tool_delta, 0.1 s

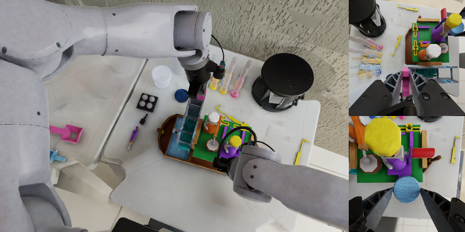R 176 718 133, 7 98 20, 95 -1 -31, 54. L 84 658 359, 24 97 -8, -29 -1 -96, 14. Camera 897, 0 92 39, 100 0 0

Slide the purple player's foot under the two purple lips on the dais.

R503500502500500500458 L500500500500500500486
